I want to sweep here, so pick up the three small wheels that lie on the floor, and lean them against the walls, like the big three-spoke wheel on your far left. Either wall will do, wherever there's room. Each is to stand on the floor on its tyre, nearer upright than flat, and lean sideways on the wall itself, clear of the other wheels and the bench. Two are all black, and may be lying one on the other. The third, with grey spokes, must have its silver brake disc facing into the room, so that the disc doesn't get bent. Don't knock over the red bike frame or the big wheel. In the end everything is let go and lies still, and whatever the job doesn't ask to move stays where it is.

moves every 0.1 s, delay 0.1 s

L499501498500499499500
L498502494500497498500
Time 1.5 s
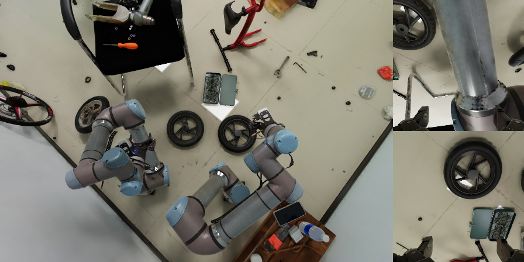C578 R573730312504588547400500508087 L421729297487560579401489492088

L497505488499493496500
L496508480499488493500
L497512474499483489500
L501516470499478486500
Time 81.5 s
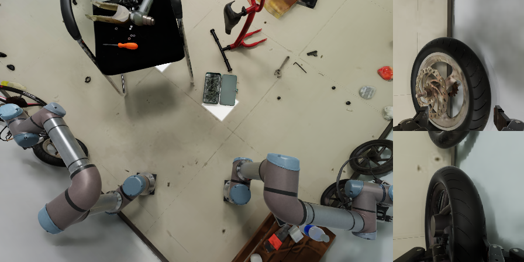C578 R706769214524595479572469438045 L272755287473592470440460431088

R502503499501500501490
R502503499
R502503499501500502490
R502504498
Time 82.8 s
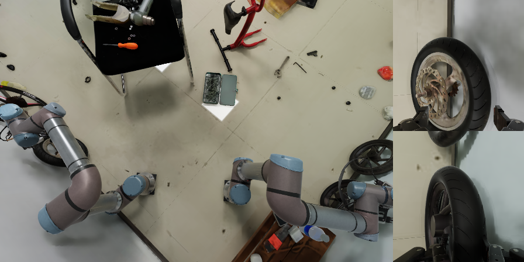C578 R708771213522596481572471437045 L272755287473592470440460431088

R498496502501500500513
R496491503500500500513
R494486505500500500509
R492482507
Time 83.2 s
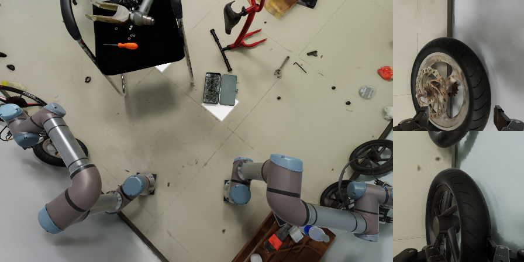C578 R707771213522596481572471437058 L272755287473592470440460431088

R493484506
R491484507
R490483508
R491486507
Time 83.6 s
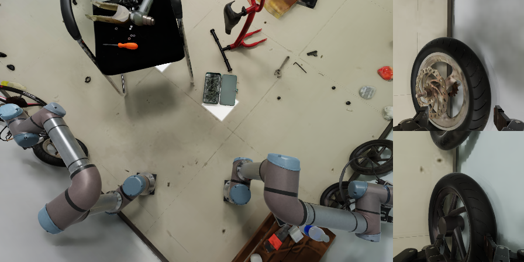C578 R706767214522596481572471437058 L272755287473592470440460431088

R490485509
R489485510
R490487508
R489486509
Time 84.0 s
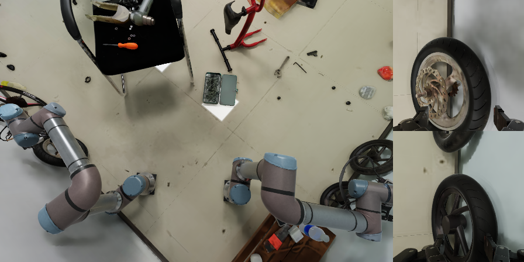C578 R704763216522596481572471437058 L272755287473592470440460431088

R488485509
R490488508
R489486509
R489486510
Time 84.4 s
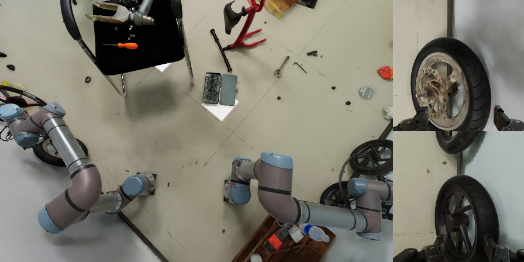C578 R701760218522596481572471437058 L272755287473592470440460431088

R490488509
R489486509
R489485510
R490487508
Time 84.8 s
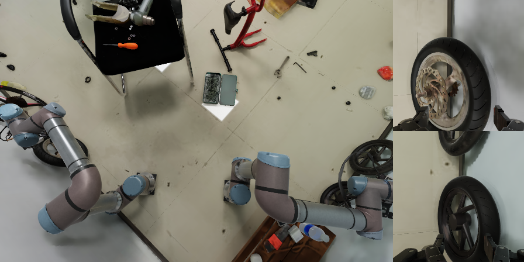C578 R699757220522596481572471437058 L272755287473592470440460431088

R493491506
R495494504
R497497502
R498498501
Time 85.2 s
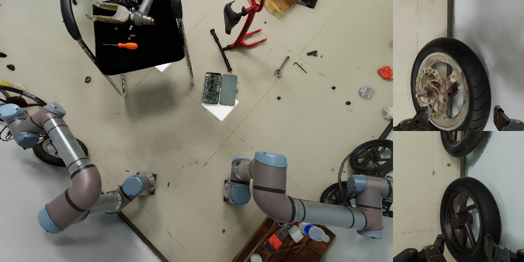C578 R697755222522596481572471437058 L272755287473592470440460431088

R498499501
hold
hold
hold
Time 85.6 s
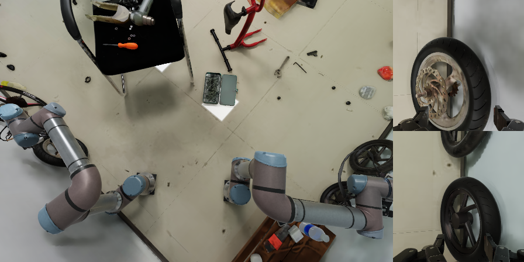C578 R697755222522596481572471437058 L272755287473592470440460431088

hold
hold
hold
hold
